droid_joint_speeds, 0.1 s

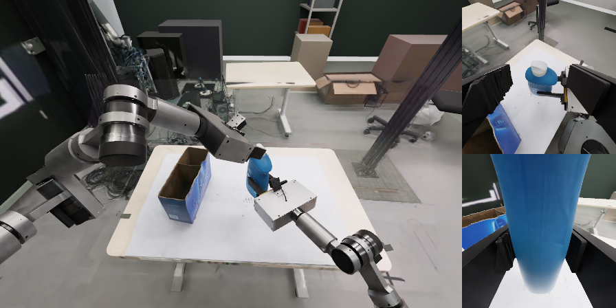R joints 131 -92 -89 -104 8 35 -5, 673 -86 208, 85 47 -22, 48 -88 -1, 45. L joints -17 79 -38 -97 -42 84 -40, 657 -43 368, 45 -62 -64, -80 -59 1, 72. Base. Camera 296 -2 680, 72 1 -69, 1 -100 0

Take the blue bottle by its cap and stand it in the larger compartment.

[0.00, 0.00, 0.00, 0.00, 0.00, 0.00, 0.00, 1.00, 0.05, 0.10, 0.10, 0.26, 0.07, -0.22, 0.09, 0.16, 0.000, 0.000, 0.00]
